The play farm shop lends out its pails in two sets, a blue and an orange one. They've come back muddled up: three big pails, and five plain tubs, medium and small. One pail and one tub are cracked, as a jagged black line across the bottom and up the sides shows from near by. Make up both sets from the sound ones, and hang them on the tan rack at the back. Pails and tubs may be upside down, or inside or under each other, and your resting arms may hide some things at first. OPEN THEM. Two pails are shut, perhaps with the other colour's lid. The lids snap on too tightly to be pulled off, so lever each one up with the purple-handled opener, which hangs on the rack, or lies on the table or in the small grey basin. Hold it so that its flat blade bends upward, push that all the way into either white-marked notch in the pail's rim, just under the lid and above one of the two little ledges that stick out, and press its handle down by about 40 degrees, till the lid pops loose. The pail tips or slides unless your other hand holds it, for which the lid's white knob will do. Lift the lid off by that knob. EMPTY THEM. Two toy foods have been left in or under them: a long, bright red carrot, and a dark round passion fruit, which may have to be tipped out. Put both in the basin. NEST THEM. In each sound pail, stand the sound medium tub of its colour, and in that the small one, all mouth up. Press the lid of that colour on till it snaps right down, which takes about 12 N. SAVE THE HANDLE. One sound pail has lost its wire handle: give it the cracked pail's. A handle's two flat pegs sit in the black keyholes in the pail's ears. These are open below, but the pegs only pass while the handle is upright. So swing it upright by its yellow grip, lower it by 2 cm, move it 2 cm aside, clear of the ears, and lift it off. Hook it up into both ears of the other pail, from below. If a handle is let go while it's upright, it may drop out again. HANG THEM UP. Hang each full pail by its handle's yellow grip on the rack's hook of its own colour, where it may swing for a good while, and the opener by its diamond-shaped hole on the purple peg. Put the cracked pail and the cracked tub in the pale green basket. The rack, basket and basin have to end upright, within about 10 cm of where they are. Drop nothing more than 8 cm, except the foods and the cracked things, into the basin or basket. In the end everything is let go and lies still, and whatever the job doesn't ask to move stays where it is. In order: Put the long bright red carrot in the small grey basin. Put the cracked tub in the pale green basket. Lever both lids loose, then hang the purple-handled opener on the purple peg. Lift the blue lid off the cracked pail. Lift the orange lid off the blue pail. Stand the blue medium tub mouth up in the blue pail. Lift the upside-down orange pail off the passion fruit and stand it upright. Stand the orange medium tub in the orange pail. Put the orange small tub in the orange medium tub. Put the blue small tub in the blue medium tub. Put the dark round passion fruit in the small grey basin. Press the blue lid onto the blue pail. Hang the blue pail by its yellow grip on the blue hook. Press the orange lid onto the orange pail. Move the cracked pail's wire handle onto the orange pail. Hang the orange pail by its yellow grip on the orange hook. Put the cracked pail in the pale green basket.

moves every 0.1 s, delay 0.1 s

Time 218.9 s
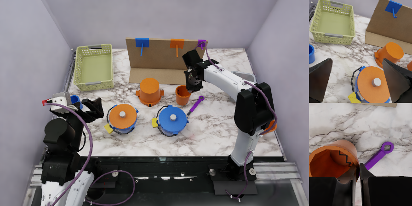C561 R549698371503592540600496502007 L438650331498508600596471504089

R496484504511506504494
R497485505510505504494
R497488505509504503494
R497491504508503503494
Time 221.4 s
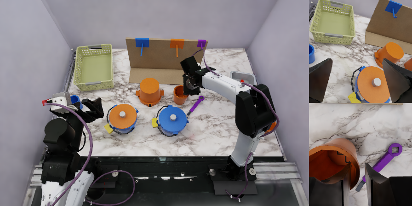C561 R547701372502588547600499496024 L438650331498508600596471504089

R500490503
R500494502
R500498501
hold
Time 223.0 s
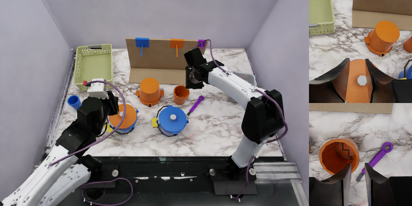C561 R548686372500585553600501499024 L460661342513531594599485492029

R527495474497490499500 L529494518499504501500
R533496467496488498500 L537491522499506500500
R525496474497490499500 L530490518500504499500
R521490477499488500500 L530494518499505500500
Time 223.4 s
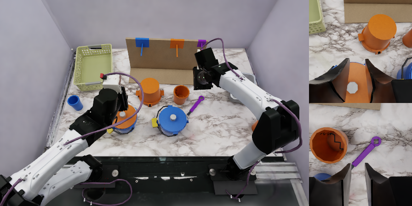C561 R557679366497583555600500505024 L470666348516540590599491487029

R521493476498486500500 L534493518499506500500
R527496470497485499500 L543495522498508500500
R522499476496488499500 L535495517498506499500
R514500480497489500500 L534497516498507500500
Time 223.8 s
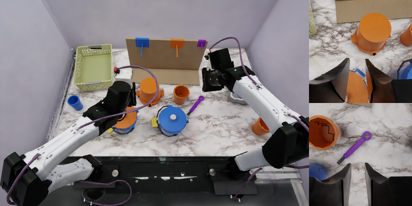C561 R565673360493581558599499513024 L479669353519546587598494482029

R508504483496490500500 L536496517497507500500
R509508483494490500500 L544498520496509501500
R507509485494492500500 L536499514497508501500
R504509489495494500500 L534503512496508502500
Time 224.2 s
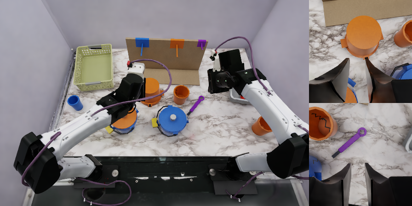C561 R569670357490580558598499519024 L489671359522550583597495477029

R499512491495495501500 L534503513495508502500
R498514493495496501500 L542504519493510503500
R498514493495497501500 L533505512494509503500
R498512494495497501500 L532509509493509505500
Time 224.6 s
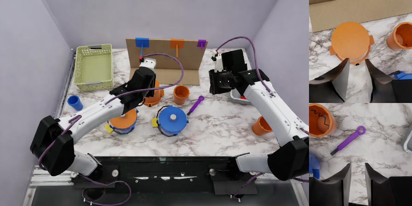C561 R569671356489581558598499521024 L499674365526555579596495472029

R499510495496498501500 L532510508493510506500
R499506497497498501500 L540510514492511506500
R500505499 L531509509493509505500
R500503500 L529513506492509506500
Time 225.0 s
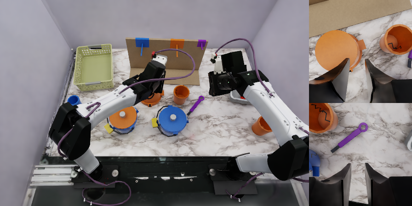C561 R568672355487582555597500523024 L509677370529561574594497466029

R500503500 L530513506492510506500
R500503500 L538513512491511506500
R500503501 L530512507493509505500
R500502501 L525515503492509506500
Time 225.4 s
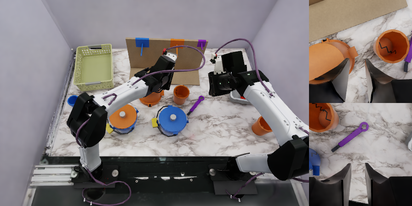C561 R568673355486582555597501524024 L518681376531566568592498460029

R500502501 L521514499492509506500
L523510503493508505500
L522511502494508505500
L517512498494507505500
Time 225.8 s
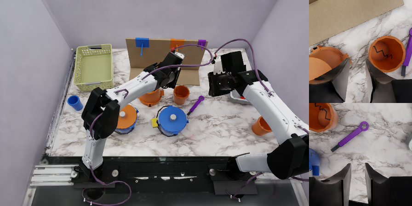C561 R568673355486583554597501524024 L524685379531571563590499456029

L514509496494507505500
L512505496495506504500
L510504496496506503500
L508506495496505503500
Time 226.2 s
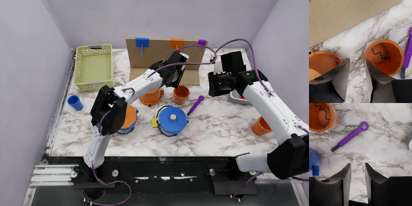C561 R568673355486583554597501524024 L527688380531574559588500453029

L508507495496505503500
L508508496496505503500
L507505495497505502500
L505502494498504502500
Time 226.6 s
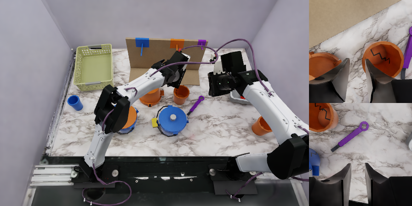C561 R568673355486583554597501524024 L528691380531576557587500451029

L504500494498504501500
L504498495499503501500
L504498495499503501500
L504498495499503501500
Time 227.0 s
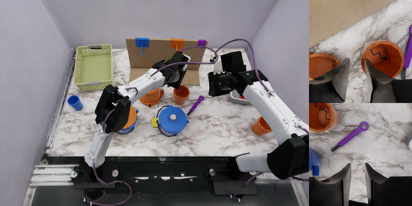C561 R568673355486583554597501524024 L528691380531577556587500451029

L504499495499503501500
L503500496
L501501497
L500502499
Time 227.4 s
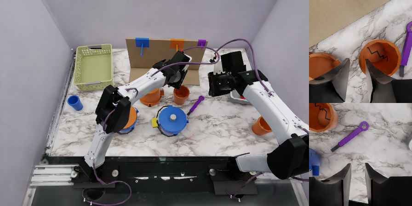C561 R568673355486583554597501524024 L530690379532577554586501448029

hold
hold
hold
L500498502
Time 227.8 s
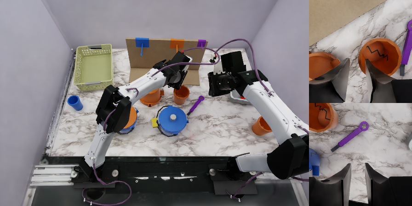C561 R568673355486583554597501524024 L530691378532578554585501448029

L500498502
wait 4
L500508500
L501514500
L502515500
L502519500
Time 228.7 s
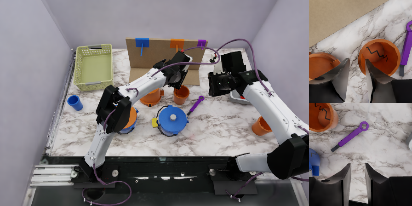C561 R568673355486583554597501524024 L530691379533577554585501448029

L501521499
L501521498
L501520498
L501518498
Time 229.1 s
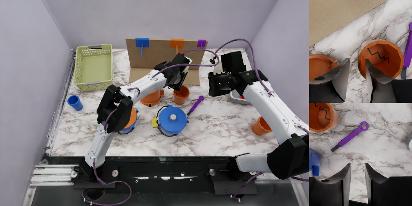C561 R568673355486583554597501524024 L530694379532578554585501448029

L502518498
L502518498
L502516499
L501513498
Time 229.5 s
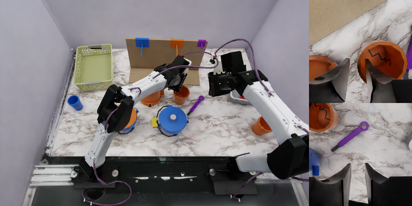C561 R568673355486583554597501524024 L530698379532578554585501448029

L501510498
L501509497
L500508497
L500509497
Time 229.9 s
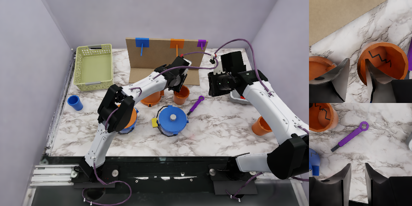C561 R568673355486583554597501524024 L530698379533577554585500448029

L500507497
L501503498
L502499500
hold
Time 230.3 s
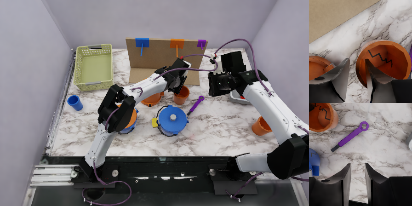C561 R568673355486583554597501524024 L531701378533578554585501447029

hold
hold
hold
L499499500500499500472
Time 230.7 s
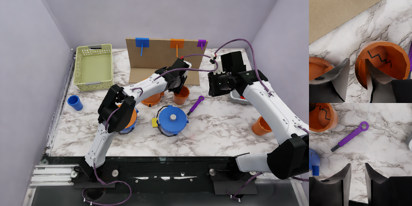C561 R568673355486583554597501524024 L531700378533578554585500447029

L499499500500499500472
L499499500500499500481
L499499500500499500494
L499499500500499500494
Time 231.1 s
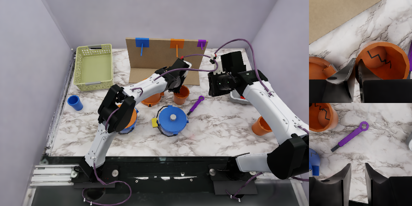C561 R568673355486583554597501524024 L531700378533578554585500448007

L499499500500499500494
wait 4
L499496500
L499493500
L499486500
L499480500
L497466500
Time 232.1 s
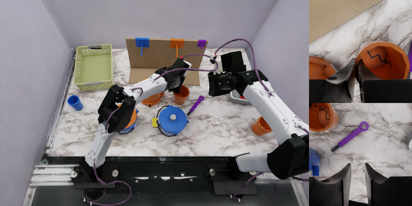C561 R568673355486583554597501524024 L531700378532578554586500448007

L497451502
L492431505
L485417508
L468416509
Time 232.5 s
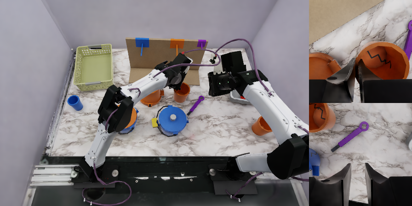C561 R568673355486583554597501524024 L531689379532578554586500448007

L469436505
L457441505
L455450503
L455449505501504500494
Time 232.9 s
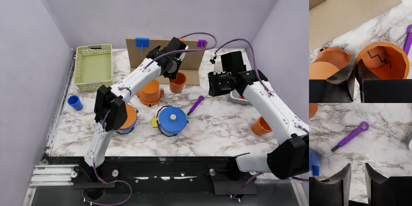C561 R568673355486583554597501524024 L521676383529579554588501452007

L454449505502504499494
L464454503503504498494
L465456504504505497494
L464459504504506497494
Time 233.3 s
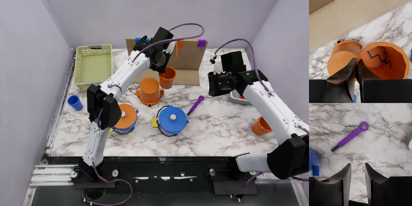C561 R568673355486583554597501524024 L508670386527580553589501454007

L459461505504506497494
L466465503504506497494
L462470504504505498494
L462476502503506498494
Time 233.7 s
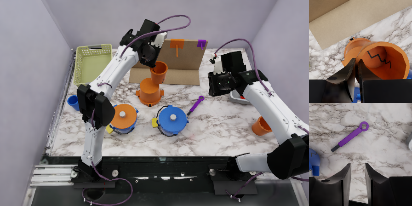C561 R568673355486583554597501524024 L497664390528579555589500454007

L457481503502506499494
L467481502502506498494
L463481504503506498494
L463482502503506498494
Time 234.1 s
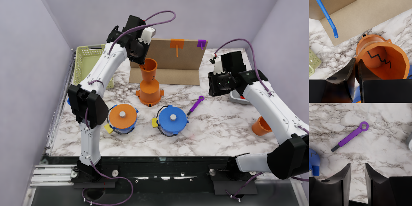C561 R568673355486583554597501524024 L485664393528580554589500454007

L459483502503507498494
L469481501504507498494
L466482503505506498494
L466484503504507498494
